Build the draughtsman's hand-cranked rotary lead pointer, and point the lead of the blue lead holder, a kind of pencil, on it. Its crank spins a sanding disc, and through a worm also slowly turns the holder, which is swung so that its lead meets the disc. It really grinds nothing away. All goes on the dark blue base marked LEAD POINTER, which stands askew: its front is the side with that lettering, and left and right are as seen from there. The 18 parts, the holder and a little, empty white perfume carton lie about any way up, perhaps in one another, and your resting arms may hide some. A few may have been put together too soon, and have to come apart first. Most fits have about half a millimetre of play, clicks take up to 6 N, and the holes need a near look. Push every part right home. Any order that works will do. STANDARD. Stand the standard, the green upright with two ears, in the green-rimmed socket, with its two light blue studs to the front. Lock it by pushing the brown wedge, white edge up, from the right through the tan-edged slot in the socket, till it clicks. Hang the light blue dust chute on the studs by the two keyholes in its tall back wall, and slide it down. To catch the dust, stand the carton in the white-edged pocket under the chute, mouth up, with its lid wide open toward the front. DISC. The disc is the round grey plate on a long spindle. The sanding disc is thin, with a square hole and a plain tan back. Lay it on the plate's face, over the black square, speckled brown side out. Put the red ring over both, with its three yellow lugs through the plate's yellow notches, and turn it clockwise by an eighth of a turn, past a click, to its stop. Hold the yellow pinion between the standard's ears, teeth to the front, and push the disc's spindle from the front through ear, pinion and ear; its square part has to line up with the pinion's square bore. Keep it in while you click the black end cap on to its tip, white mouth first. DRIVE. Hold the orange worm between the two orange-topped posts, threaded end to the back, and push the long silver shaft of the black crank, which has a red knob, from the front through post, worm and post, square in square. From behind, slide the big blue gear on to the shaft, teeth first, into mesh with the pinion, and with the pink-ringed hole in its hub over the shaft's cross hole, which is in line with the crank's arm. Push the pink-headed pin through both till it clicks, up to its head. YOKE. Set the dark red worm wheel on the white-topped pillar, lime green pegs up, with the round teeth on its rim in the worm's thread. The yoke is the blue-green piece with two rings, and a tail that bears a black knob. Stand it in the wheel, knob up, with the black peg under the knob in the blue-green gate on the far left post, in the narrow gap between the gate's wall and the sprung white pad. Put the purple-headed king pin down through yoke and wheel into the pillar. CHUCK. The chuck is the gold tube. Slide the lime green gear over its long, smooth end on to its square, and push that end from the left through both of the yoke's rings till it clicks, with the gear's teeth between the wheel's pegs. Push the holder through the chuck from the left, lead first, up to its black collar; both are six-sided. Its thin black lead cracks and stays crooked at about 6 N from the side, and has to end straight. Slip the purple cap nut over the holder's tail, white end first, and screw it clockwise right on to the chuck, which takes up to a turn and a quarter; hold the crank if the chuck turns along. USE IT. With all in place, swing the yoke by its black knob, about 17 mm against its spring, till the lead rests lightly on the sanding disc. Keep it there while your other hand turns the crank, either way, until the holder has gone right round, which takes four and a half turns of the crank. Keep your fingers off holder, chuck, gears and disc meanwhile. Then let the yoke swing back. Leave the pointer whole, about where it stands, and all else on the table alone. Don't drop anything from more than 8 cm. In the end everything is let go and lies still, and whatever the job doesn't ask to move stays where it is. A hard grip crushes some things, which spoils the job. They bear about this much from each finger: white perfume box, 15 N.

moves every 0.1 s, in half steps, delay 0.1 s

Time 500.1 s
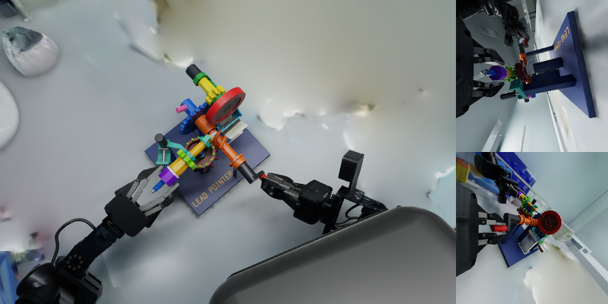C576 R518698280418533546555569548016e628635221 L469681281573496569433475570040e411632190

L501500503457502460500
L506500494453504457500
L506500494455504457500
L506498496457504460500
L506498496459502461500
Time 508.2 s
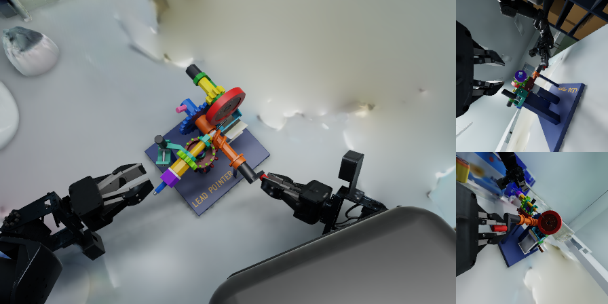C576 R518698280418533546555569548016e628635221 L460670279588509546455545577036e399613188

L492478535516524522500
L492482535516524520500
L493484533518524521500
L493492533516522520500
L494496536516522520500
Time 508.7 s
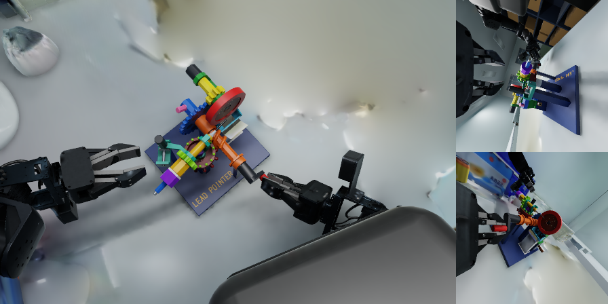C576 R518698280418533546555569548016e628635221 L458667286594522528467526591036e399612197

L495502534516524522500
L495506534516524522500
L493510532516522520500
L495514528514518515500
L497514522511514512500
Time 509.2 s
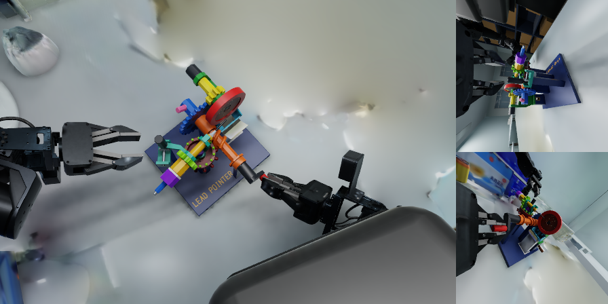C576 R518698280418533546555569548016e628635221 L456670293592538511486507599036e402614209

L499512516507512511500
L499508515506510508500
L500506513506508506500
L499506510504508506500
L499508508504508506500
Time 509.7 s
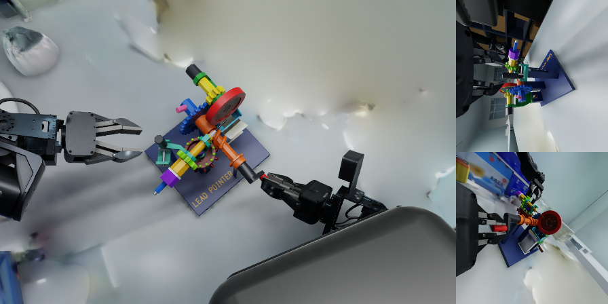C576 R518698280418533546555569548016e628635221 L456673295589544505494502600036e404616215

L501506511504506506500
L501506509502506505500
L500502506
L501500504
hold
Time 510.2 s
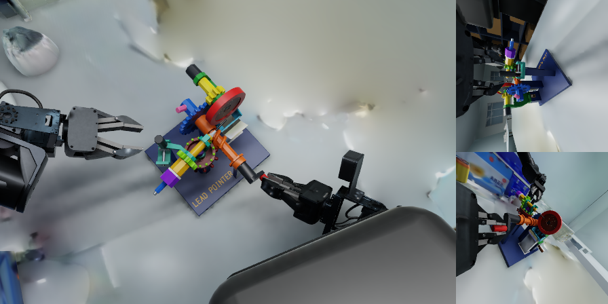C576 R518698280418533546555569548016e628635221 L455674297588547502498500600036e406616218

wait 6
L504502499
L509504499
L513506500
L513506498
L511506498
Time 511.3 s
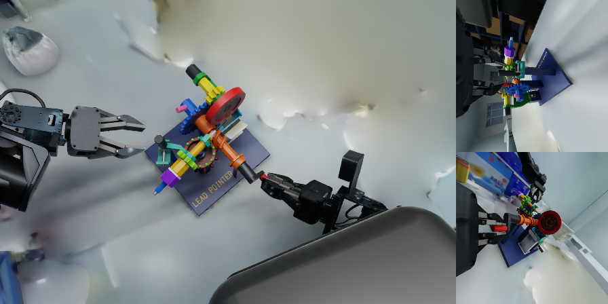C576 R518698280418533546555569548016e628635221 L457675297588547502498499600036e406616218

L511506498
L513506498
L513506498
L511506498
L511506498
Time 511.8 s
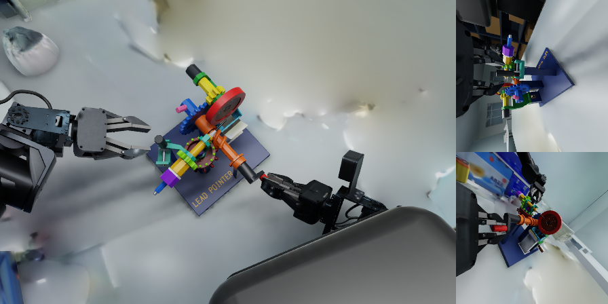C576 R518698280418533546555569548016e628635221 L459676297588547502498499600036e407617218

L513506498
L513506498
L509506499
L509506499
L511506499
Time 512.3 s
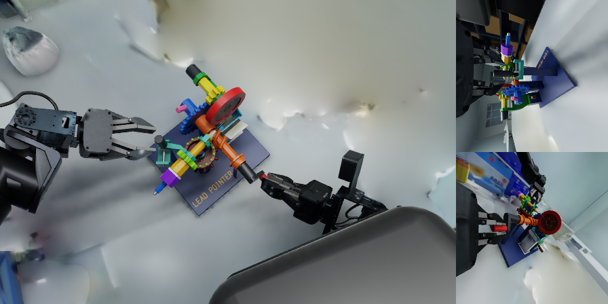C576 R518698280418533546555569548016e628635221 L461677297588547502498499600036e407617218

L511508499
L513506498
L509504499
L509504499
L511506499
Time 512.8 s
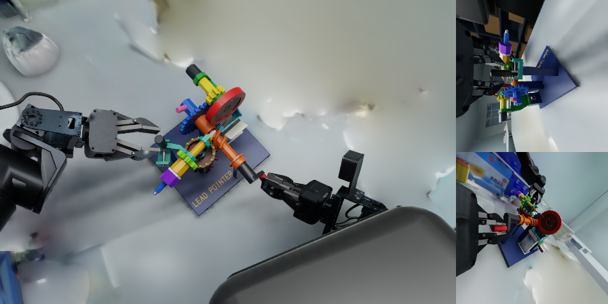C576 R518698280418533546555569548016e628635221 L463678297588547502498499600036e408618219

L513508498
L513508498
L510504497
L505502498
hold
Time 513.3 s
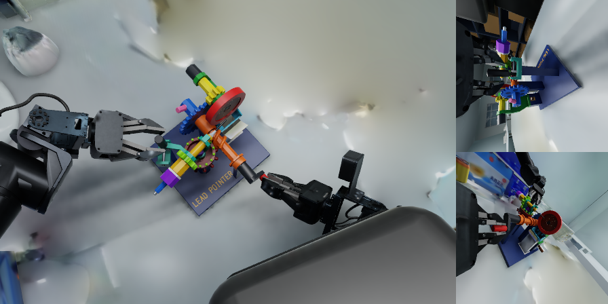C576 R518698280418533546555569548016e628635221 L465679297588547502498499600036e408619219

hold
hold
L500502500500500500464
L500502500500500500464
L500500500500500500477
L500500500500500500484
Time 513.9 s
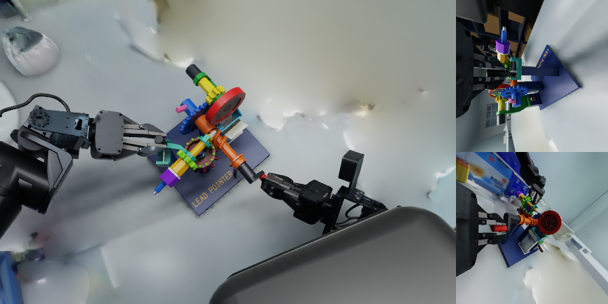C576 R518698280418533546555569548016e628635221 L465680297588547502498499600017e408619219

L500500500500500500484
L500500500500500500484
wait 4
L501500496500494500490
L502498494499490502490
L501498490499488502490
L501498490499488502490
L501498490500486500490
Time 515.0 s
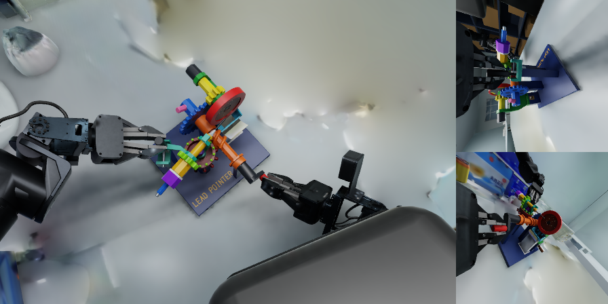C576 R518698280418533546555569548016e628635221 L465679296587549509490499599017e405617214

L501498490500486500490
L501498490499486502490
L503496491499488502490
L503496491499488502490
L503498491500486500490
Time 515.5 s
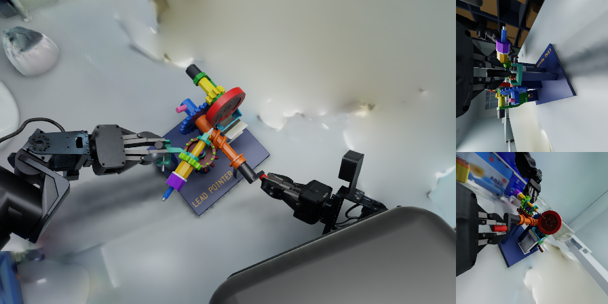C576 R518698280418533546555569548016e628635221 L465679294585550519479499598017e402615209

L503498492500492500490
L503498497
hold
hold
hold
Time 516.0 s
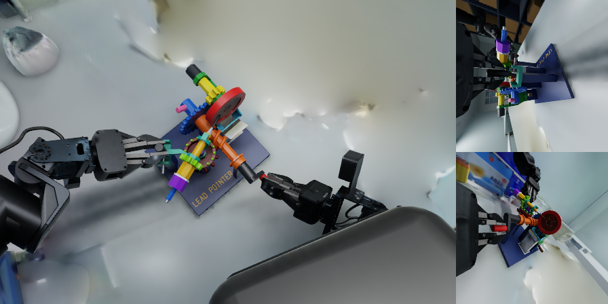C576 R518698280418533546555569548016e628635221 L466679293583550523474500596017e401614206

hold
hold
hold
L501498496500498500490
L501498496500496500490
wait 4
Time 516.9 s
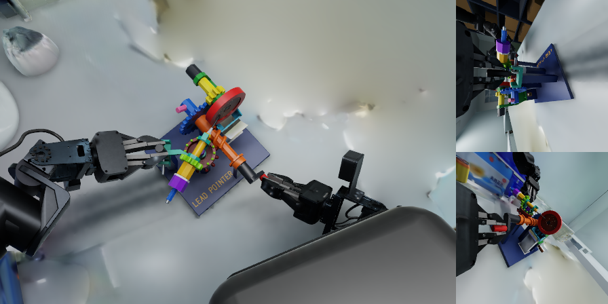C576 R518698280418533546555569548016e628635221 L466679293583551524472499596017e400613205

hold
hold
hold
hold
L501500498
L501500498500496500490
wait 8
L500500500500502500490
L499500502
hold
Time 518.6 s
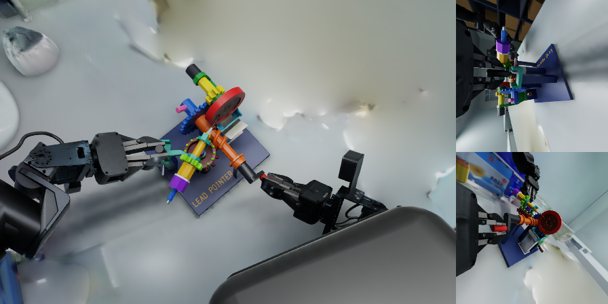C576 R518698280418533546555569548016e628635221 L466679292583550525471500596017e400613204

hold
hold
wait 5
L501500498
L501500498500498500490
hold
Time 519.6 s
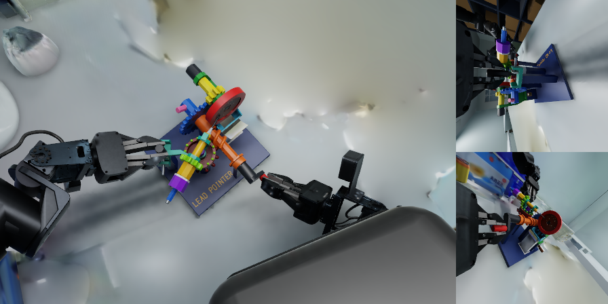C576 R518698280418533546555569548016e628635221 L466679293583550525471500596017e400613204

hold
hold
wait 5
R503494503
R507486504
R508482507
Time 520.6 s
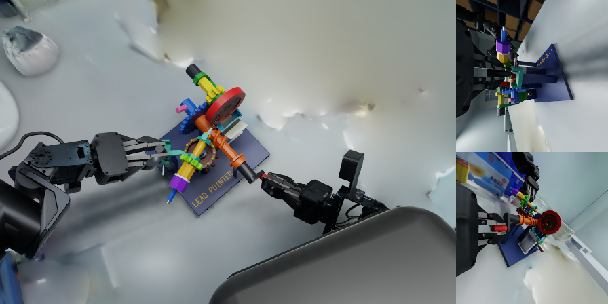C576 R518697281418533546555569548016e628635221 L466679292582550526470500596017e400613204

R506482506
R505480504
R501478503
R500476500
R500478500
